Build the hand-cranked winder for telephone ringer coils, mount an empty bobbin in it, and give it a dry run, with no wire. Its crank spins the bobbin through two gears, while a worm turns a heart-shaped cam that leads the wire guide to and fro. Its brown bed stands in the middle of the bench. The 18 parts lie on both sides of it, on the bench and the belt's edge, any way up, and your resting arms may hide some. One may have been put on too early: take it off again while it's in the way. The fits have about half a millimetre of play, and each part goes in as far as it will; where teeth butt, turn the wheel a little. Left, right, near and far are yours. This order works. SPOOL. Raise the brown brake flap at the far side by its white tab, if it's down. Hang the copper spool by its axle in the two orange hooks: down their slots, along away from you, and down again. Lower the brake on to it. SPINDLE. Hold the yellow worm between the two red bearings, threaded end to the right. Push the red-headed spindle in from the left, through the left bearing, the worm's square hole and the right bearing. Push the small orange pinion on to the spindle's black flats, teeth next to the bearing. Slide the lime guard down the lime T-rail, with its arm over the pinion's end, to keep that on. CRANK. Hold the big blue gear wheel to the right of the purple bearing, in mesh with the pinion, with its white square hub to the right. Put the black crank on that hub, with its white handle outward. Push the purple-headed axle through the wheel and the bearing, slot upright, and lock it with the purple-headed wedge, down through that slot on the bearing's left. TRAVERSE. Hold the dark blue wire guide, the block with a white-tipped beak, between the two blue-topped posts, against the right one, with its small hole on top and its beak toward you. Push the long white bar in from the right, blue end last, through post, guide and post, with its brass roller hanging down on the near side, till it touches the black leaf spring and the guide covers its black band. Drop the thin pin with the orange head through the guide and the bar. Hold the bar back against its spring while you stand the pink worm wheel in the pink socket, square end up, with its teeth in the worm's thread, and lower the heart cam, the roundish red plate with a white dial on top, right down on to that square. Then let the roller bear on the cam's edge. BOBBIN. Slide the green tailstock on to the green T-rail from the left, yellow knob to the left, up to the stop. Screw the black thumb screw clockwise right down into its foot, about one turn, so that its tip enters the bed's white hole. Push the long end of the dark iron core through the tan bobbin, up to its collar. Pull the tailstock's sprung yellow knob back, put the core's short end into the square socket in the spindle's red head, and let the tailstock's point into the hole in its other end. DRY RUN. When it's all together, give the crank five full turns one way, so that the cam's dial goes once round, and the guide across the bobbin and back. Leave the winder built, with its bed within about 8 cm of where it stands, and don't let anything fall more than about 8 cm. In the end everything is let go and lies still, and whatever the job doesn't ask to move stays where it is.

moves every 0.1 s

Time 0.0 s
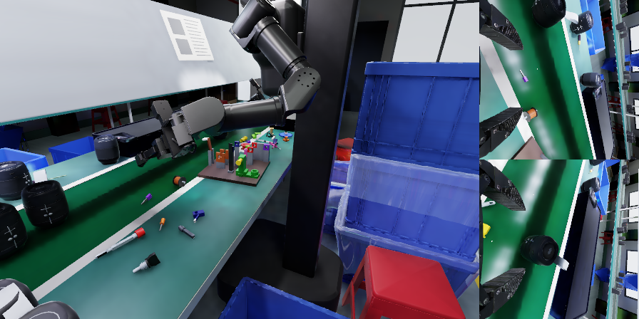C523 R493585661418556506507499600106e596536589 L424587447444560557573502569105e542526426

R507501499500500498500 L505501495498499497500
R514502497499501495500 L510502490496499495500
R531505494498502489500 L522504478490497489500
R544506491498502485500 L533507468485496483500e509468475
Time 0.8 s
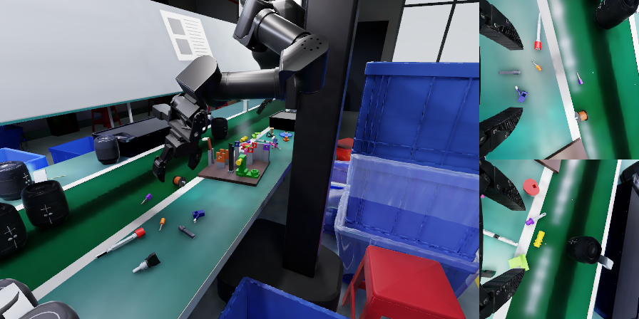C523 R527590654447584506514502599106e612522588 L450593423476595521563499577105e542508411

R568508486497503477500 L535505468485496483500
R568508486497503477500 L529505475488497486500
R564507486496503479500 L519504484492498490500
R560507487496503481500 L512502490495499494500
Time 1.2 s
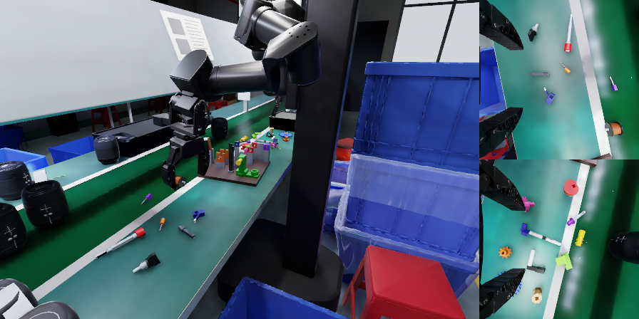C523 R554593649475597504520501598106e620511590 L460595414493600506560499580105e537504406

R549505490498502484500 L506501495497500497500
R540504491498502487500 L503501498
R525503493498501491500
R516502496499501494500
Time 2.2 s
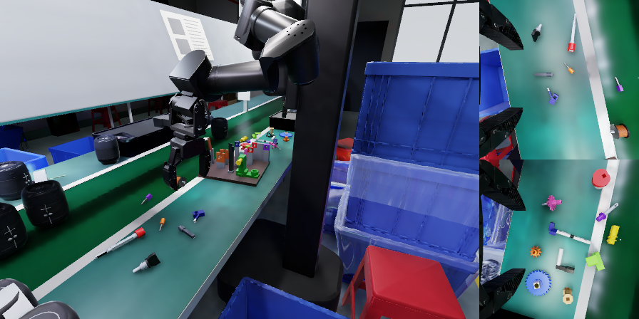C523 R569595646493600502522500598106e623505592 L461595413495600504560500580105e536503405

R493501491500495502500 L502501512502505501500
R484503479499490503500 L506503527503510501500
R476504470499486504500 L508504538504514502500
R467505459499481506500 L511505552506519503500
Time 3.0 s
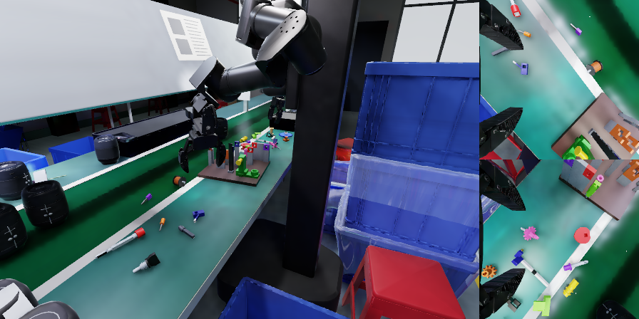C523 R545598618477597492473501596106e625500591 L466598450492597521591499541105e535498403

R467505456498480506500 L513505553506520503500
R474504465499484505500 L511504542505516502500
R477503471499487504500 L509503535505513501500
R485502482499492503500 L503501524503508501500
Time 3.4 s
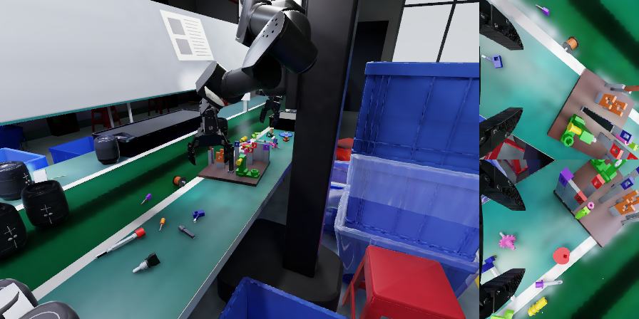C523 R535599605473595486453500588106e623500597 L470600465495596529598499521105e529497401

R489501488499494502500 L501501515502505501500
R495500495 L499500507
R498500499 L499500503
hold
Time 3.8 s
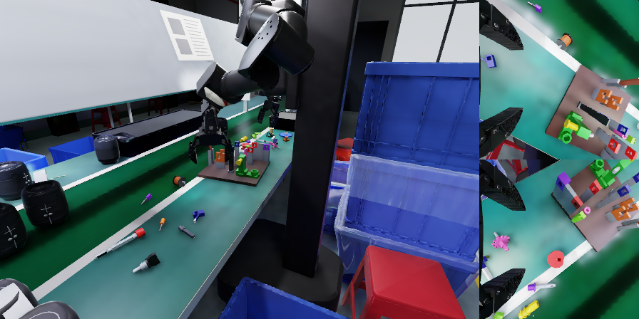C523 R533599603473595484450500586106e622500599 L470600468495595530598500517105e525499400

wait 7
L496502502497502500492
L491504505495504501492
L480508513490510503493
L472512518484514503500
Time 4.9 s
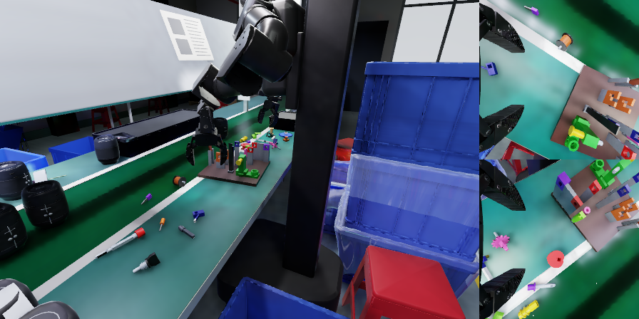C523 R533599603473595484450500586106e622500599 L465603470496598519600503508098e511504401

L461515525480519505500
L454518527476523506500
L446522527471526507500e391535578
L435524528465530509500e387527599
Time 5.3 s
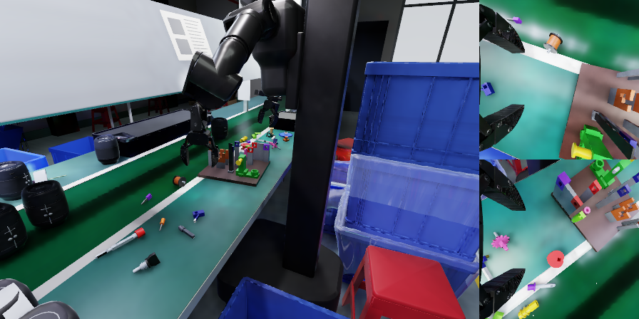C523 R533599603473595484450500586106e622500599 L457610479497600501599503489097e483516414

L424523528462533512500e390517612
L413520527458536515500e398507621
L409514521460535517500e415498613
L408506516464532518500e435493599
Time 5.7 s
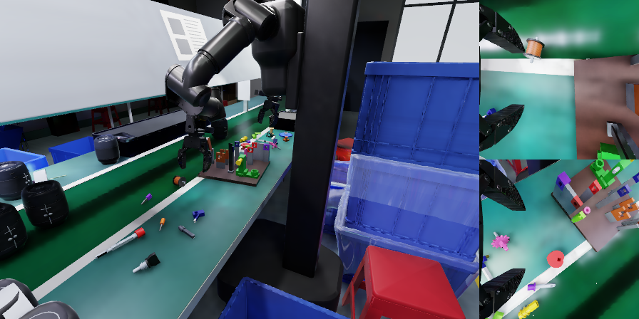C523 R533599603473595484450500586106e622500599 L444619488488595472591499459097e461523439

L425498509474523515500e461491569
L460497505488510508500
L493502499496502501500
hold
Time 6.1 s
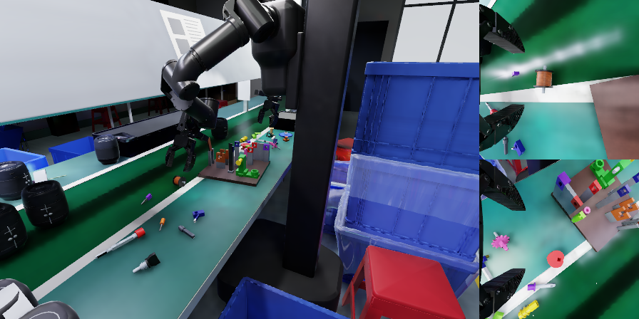C523 R533599603473595484450500586106e622500599 L428619490473587459584500446097e452521455

hold
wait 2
L502505503
L504510505
L507520507499500500500
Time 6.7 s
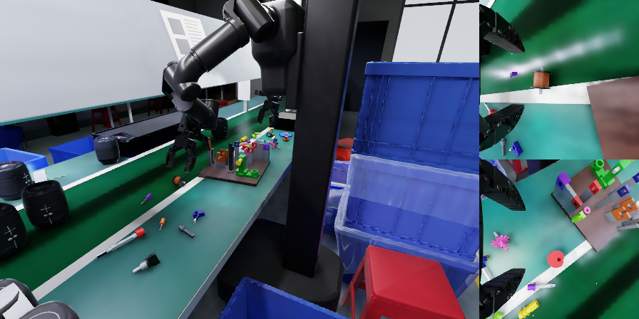C523 R533599603473595484450500586106e622500599 L428621491473587458584500446097e454523457

L509529508
L505528501e520522505
L500524493e519517496
L499517490
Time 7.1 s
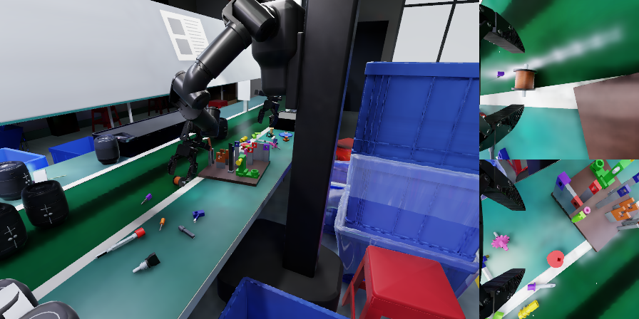C523 R533599603473595484450500586106e622500599 L429631491473587458584500445097e460529459

L499511493
L500505497
L501502499
L502501500
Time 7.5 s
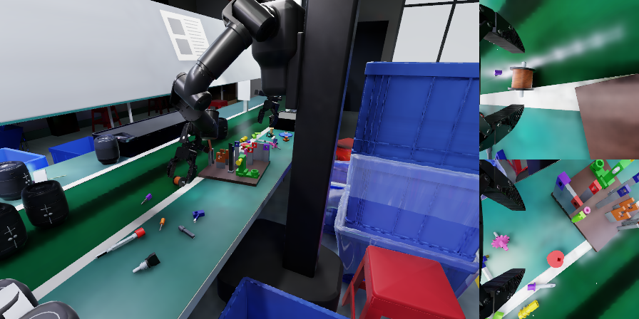C523 R533599603473595484450500586106e622500599 L428633490473587458584500446097e461530459

hold
hold
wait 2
L500500500500500500460
L500500500500500500460
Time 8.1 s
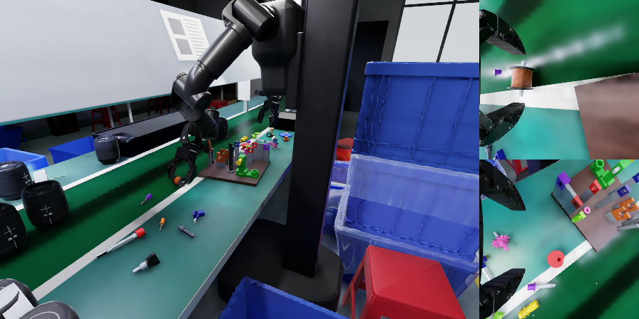C523 R533599603473595484450500586106e622500599 L429633490473587458584500446083e461530459

L500500500500500500460
L500500500500500500460
L500500500500500500460
L500500500500500500460
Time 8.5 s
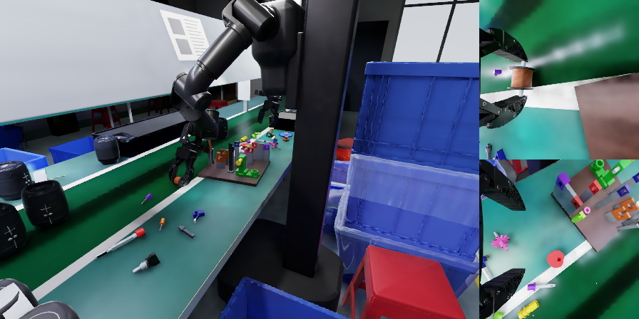C523 R533599603473595484450500586106e622500599 L429633490473587458584500446068e461530459

L500500500500500500460
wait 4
L501493501
L502486502
L504470505500502500490
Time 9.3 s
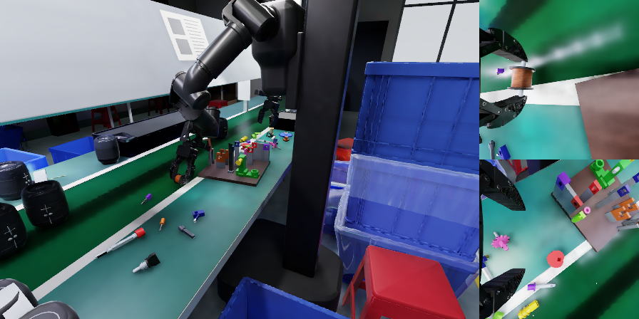C523 R533599603473595484450500586106e622500599 L430629490474587457584499446068e459528457

L507456508501505499490
L516452511502512496490
L523452510503517494490e484474476
L524462509503517494490e490479478
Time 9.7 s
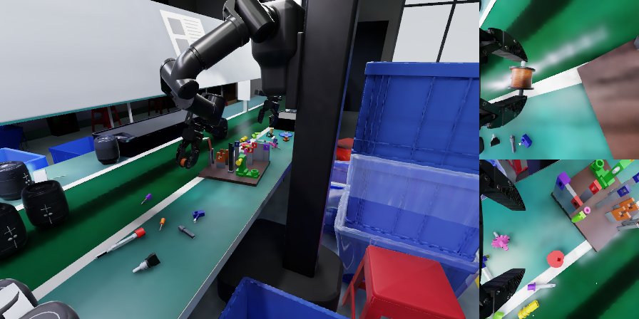C523 R533599603473595484450500586106e622500599 L438611494473589464573495432068e452519451

L520472509502514494490
L513482507501510496490
L506489505501506498490
L508490505501508497490
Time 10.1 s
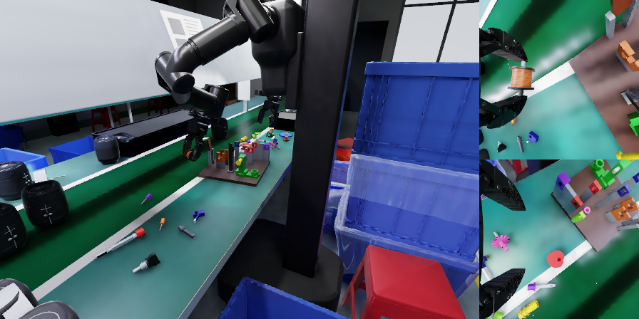C523 R533599603473595484450500586106e622500599 L443604497474592470563493423068e450514447

L511487507501510496490
L515485511502512495490
L517484513502515494490e490483498
L512488510502511496490e490484501
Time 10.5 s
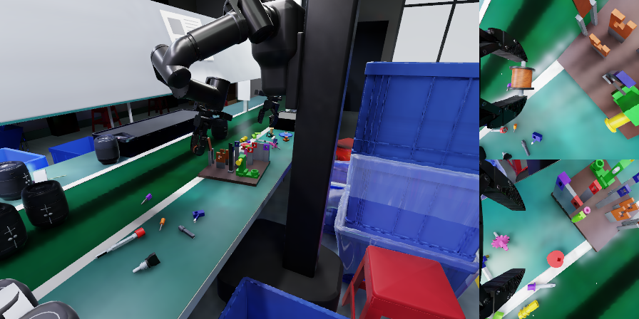C523 R533599603473595484450500586106e622500599 L450599501476594477548491413068e448510445

L505491507501507498490
L507494507501507497490
L509493509502509497490
L513493514502512496490
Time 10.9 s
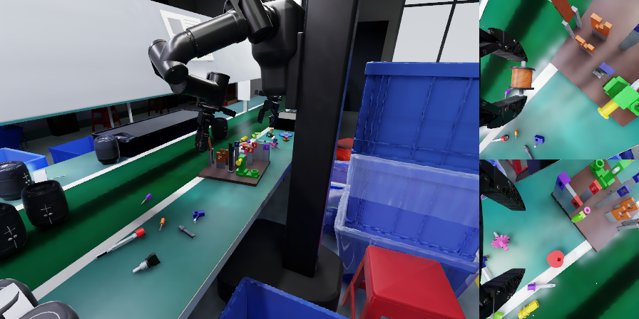C523 R533599603473595484450500586106e622500599 L454597505478596481536490407068e446507445

L516493518502515494490e493489505
L512494516502512495490e493490506
L505495511502507498490
L507498510501507498490
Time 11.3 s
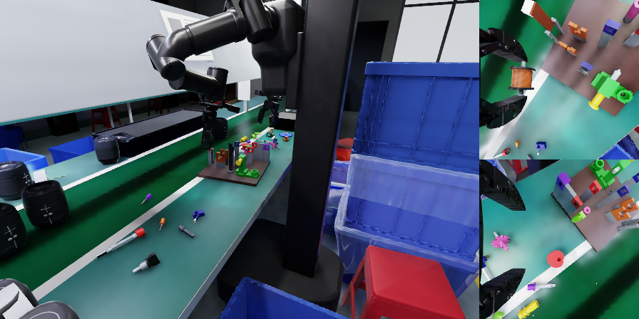C523 R533599603473595484450500586106e622500599 L459595510482597487521491403068e444504446

L509499511501509497490
L512500518502512495490
L515502524503515494490
L509502521502512496490
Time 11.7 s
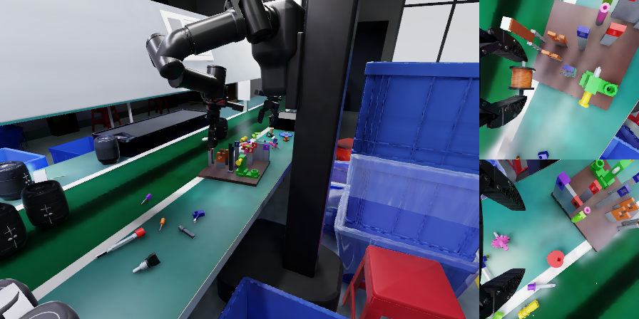C523 R533599603473595484450500586106e622500599 L465596517488599492503492400068e443504449

L504501513501507498490
L503502512501506498490
L505504513501507498490
L510510525502512496490
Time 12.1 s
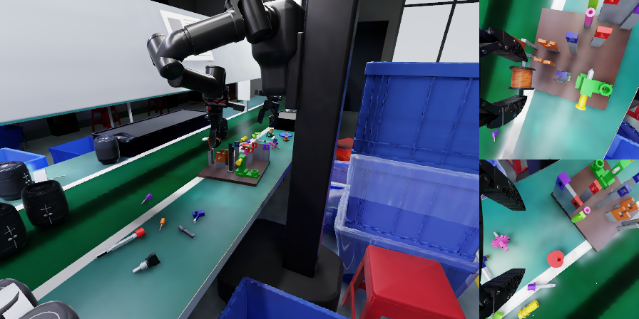C523 R533599603473595484450500586106e622500599 L469598523492600495491494401068e442504454

L517516535503517494490
L514517535503515495490
L510517530502512496490
L506513520501508497490e503510517
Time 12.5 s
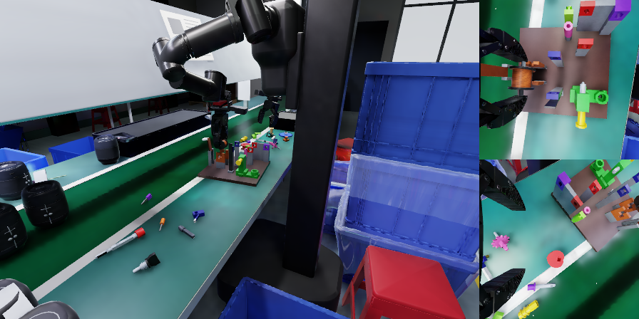C523 R533599603473595484450500586106e622500599 L475605536499600500471499404068e442506464

L504508512500505498490e504509509
L502504506
L500501503
hold
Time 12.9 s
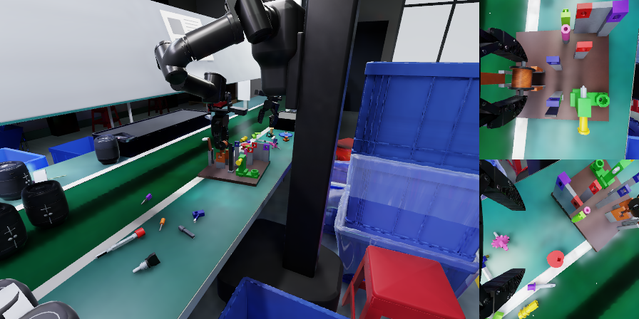C523 R533599603473595484450500586106e622500599 L476606538501600500468500405068e442508466

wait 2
L500501500501499500490
L500502500502498499490
L499502501503497499490
L499502501504497499490
L500503501503498499490
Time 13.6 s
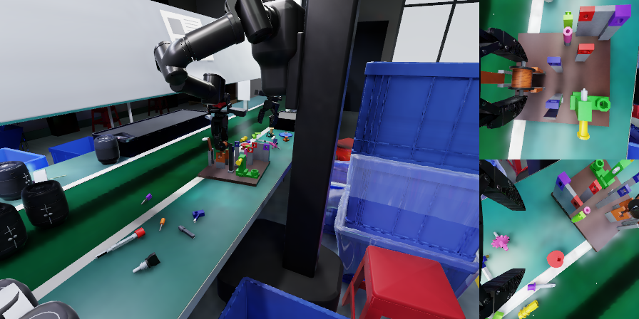C523 R533599603473595484450500586106e622500599 L475607539502600504471504404068e443509463

L500504500502498499490
L500503500
L498501500
L499500500
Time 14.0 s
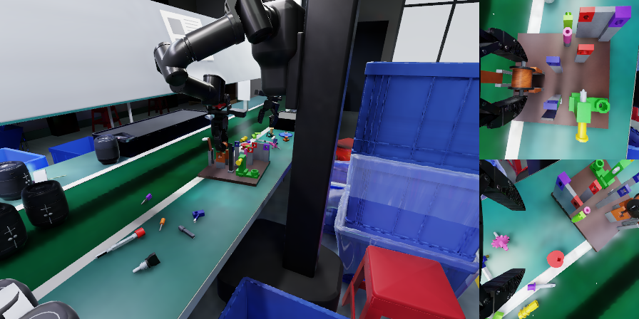C523 R533599603473595484450500586106e622500599 L476608538503600505472505404068e443509462

L499500500
L498503501
L498505501
L499506500
L501506499
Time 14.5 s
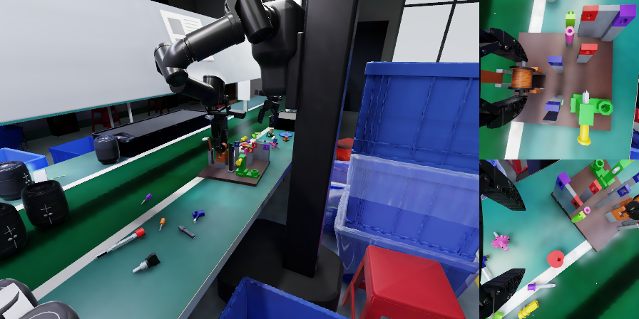C523 R533599603473595484450500586106e622500599 L475610539502600505473506404068e443510463

L501504499
L501502499
hold
hold
L501504500
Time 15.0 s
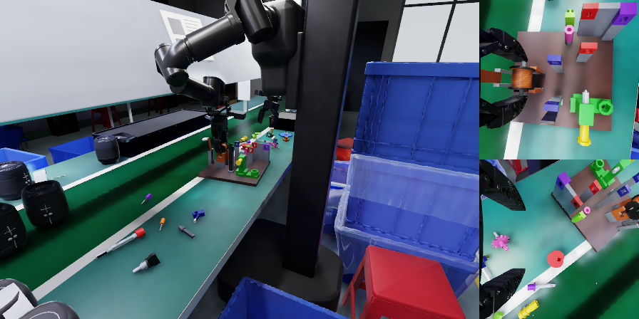C523 R533599603473595484450500586106e622500599 L475611539502600505473506404068e444510463

L501507500
L500509499
L500510499
L500508499
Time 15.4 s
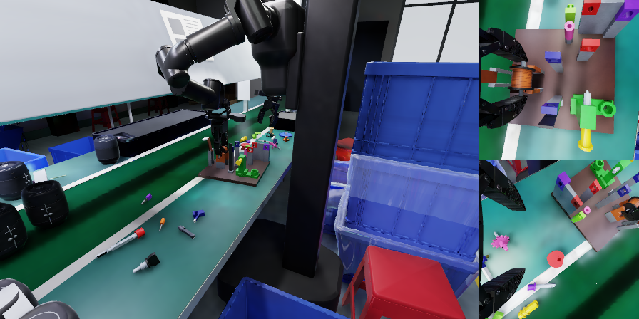C523 R533599603473595484450500586106e622500599 L475614539502600505473506404068e444511464

L501506500
L500503500
hold
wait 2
L500505500
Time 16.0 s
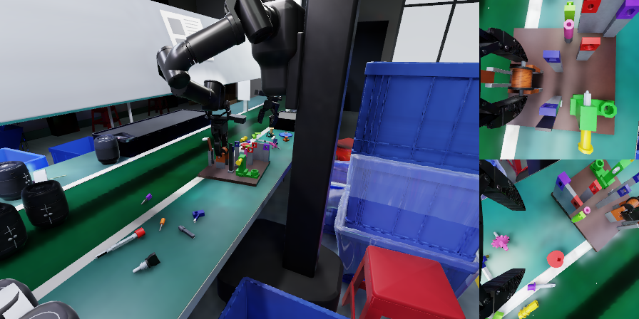C523 R533599603473595484450500586106e622500599 L475615539502600505472506404068e445512464

L500510500
L501511499
L501509499
L501505500
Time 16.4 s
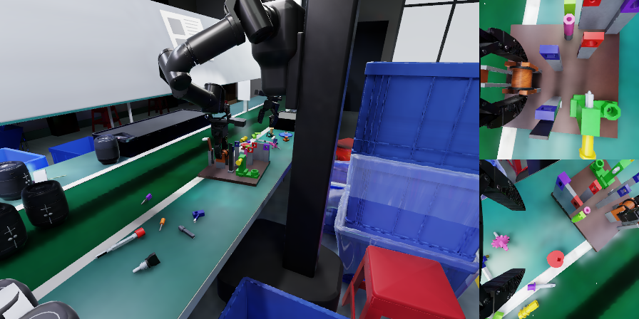C523 R533599603473595484450500586106e622500599 L475619539502600505473506404068e445513465

hold
L497500501
L493500502
L491500503
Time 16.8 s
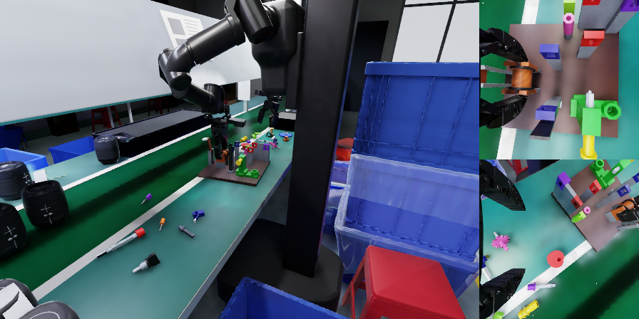C523 R533599603473595484450500586106e622500599 L475619539503600505472506404068e445513465

L489499504
L491499502
L493500502
L497502501
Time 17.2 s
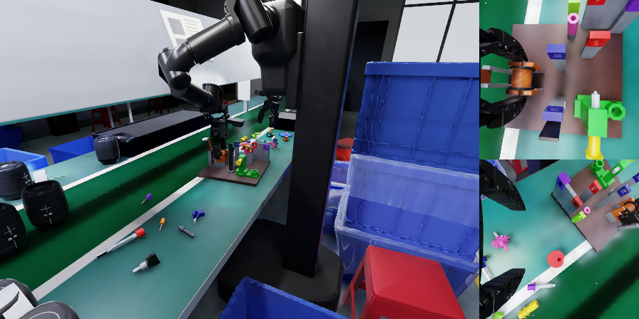C523 R533599603473595484450500586106e622500599 L473620539503600505472506404068e445513466

L497505501
L499506500
L501505500
L501503500
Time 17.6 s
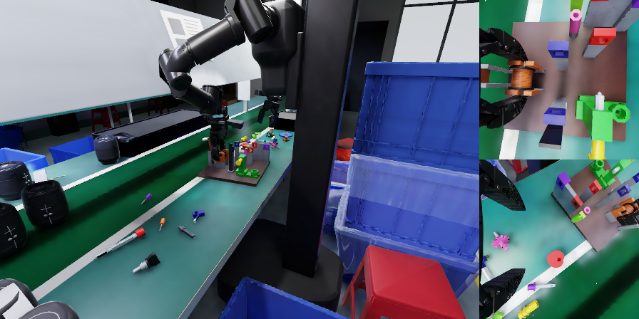C523 R533599603473595484450500586106e622500599 L472621540502600505473506404068e445514466

hold
hold
hold
hold
L500500500500500500520
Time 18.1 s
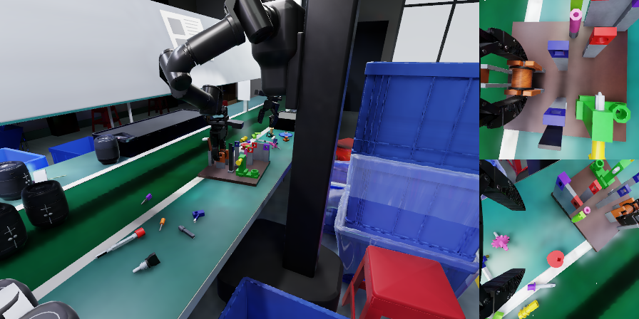C523 R533599603473595484450500586106e622500599 L472622540502600505473506404068e445514466

L500500500500500500520
L500500500500500500517
L500500500500500500508
hold
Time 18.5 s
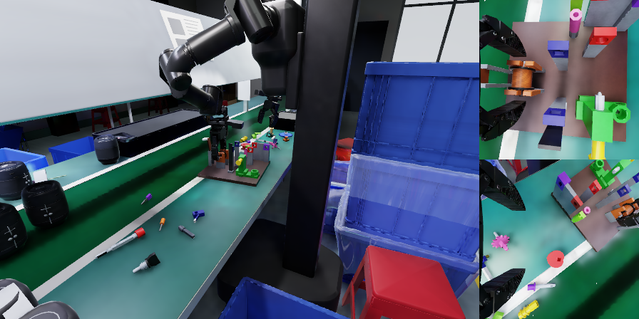C523 R533599603473595484450500586106e622500599 L472622540502600505472506404086e445514466

hold
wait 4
L500495500
L500490499
L497476499
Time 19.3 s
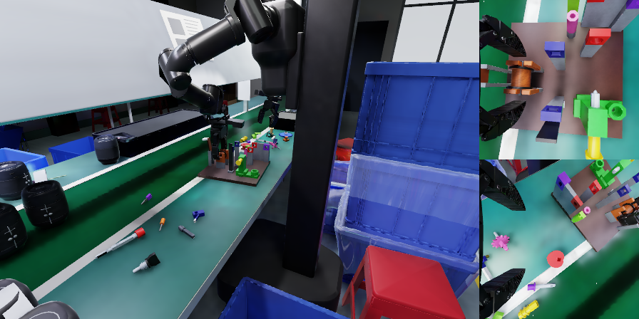C523 R533599603473595484450500586106e622500599 L473619539503600505472505404086e445513465

L493465501501500502500
L482457508502500509500
L473455512503501515500
L470459515504502516500
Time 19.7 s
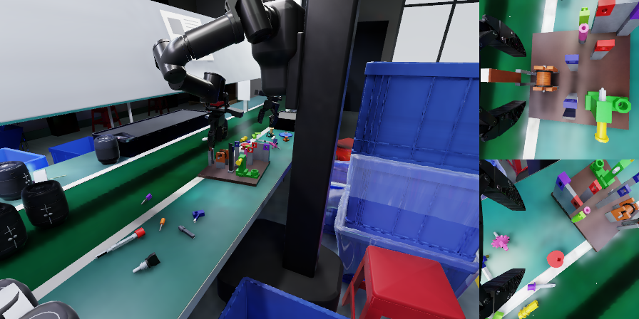C523 R533599603473595484450500586106e622500599 L466603541489599507470503405086e442507463

L469465514504501517500e496493501
L474473510503501514500e498497501
L482478509502501510500
L486485506501500508500
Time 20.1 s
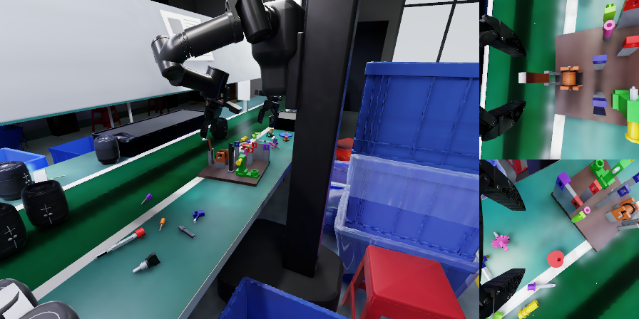C523 R533599603473595484450500586106e622500599 L456593545470595510469500405086e441505464

L491489506501500505500
L496495502
L497497501
L499498501
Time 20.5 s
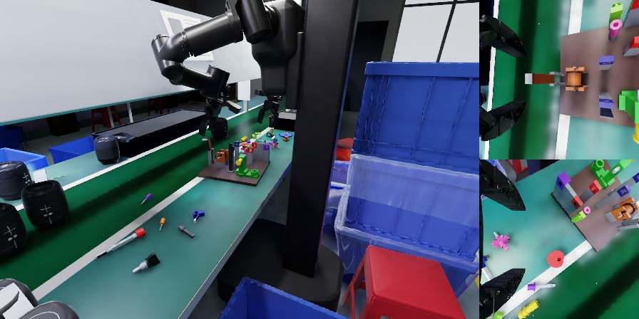C523 R533599603473595484450500586106e622500599 L454592546468594510468499405086e440504465

L499498501
L499498500
L499498500
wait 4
L497505501500500500463
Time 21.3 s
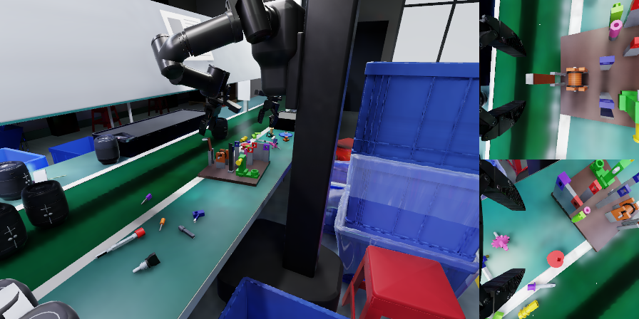C523 R533599603473595484450500586106e622500599 L454591546468594511468500405083e440504465

L495510502500500500463
L494516501500500500470
L496519501500500500488
L497517500
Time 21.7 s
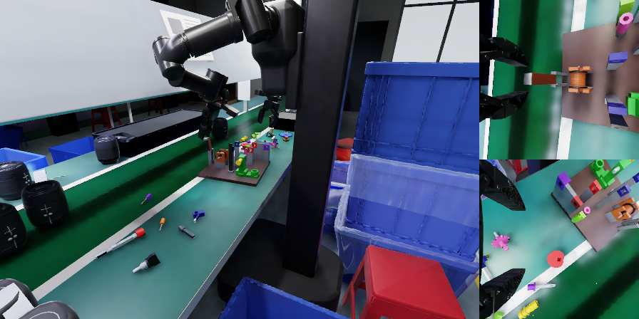C523 R533599603473595484450500586106e622500599 L451596547467594511469500405050e441505466

L499513500
L500508500
L502504500
L502502500
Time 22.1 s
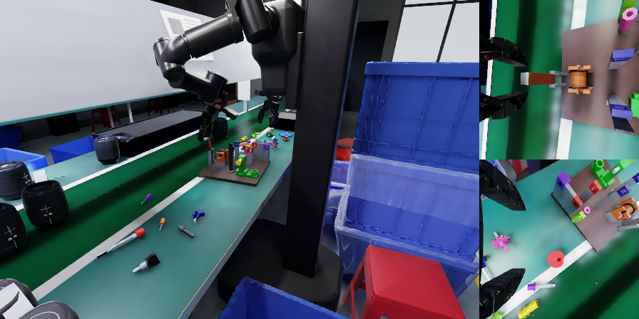C523 R533599603473595484450500586106e622500599 L451599547467594511469500405050e441506466

L502502500
L502502499
L502502499
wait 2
L500500500500500500460
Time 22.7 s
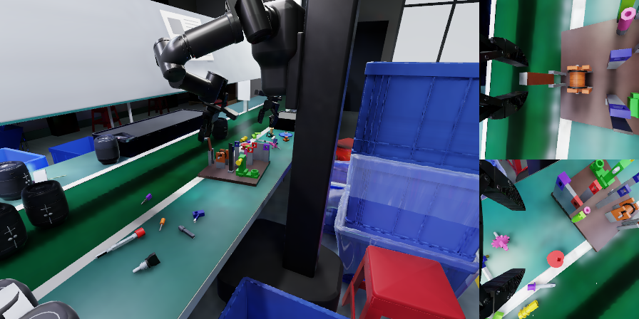C523 R533599603473595484450500586106e622500599 L451599547467594511469500405046e441506466

L500500500500500500460
L500500500500500500460
L500500500500500500477
L500500500500500500477
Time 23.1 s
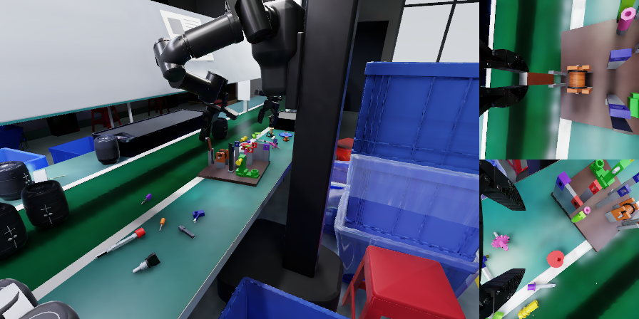C523 R533599603473595484450500586106e622500599 L451599547467594511469500405024e441506466

L500500500500500500477
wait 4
L505498498499500498490
L510495496498500496490
L512494496498500495490
L511495497499500496490
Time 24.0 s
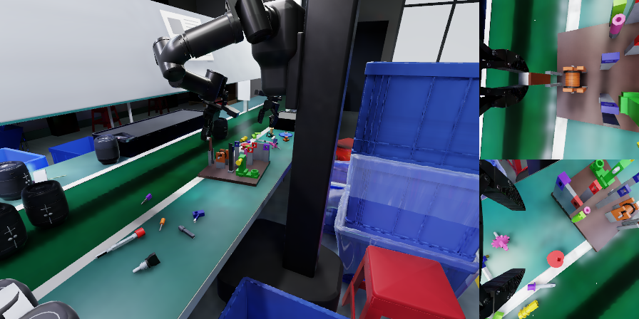C523 R533599603473595484450500586106e622500599 L454598546471595509469500405024e441506466

L511496497499500497490
L512496496499500497490
L512497496499500496490
L512497496499500496490
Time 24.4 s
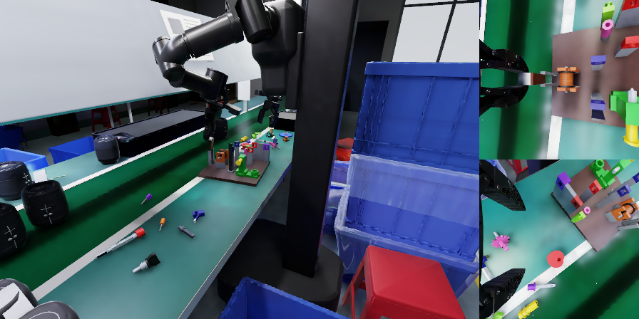C523 R533599603473595484450500586106e622500599 L458597544475596508469500405024e441506465

L512498496499500496490
L512499496499500497490
L512500496498500496490
L513500496498500496490
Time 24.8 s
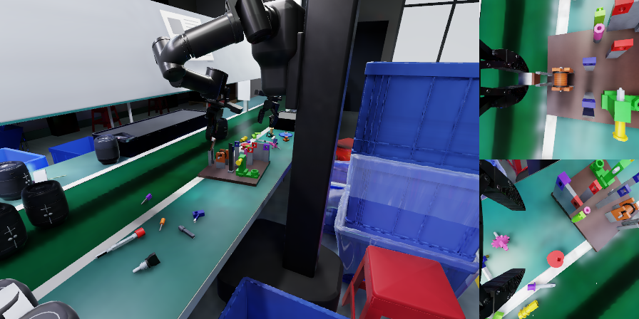C523 R533599603473595484450500586106e622500599 L461597543479597507469500405024e441506465

L514501496498500496490
L516502495498501495490
L515503495499501495490
L514504495499500496490e504507496
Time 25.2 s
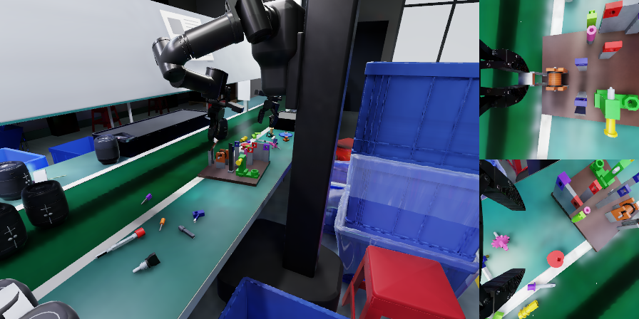C523 R533599603473595484450500586106e622500599 L464597542483598506469500405024e442506464

L515505495498500496490e504508497
L515505495498501495490
L513505496499500495490
L513506496499500496490
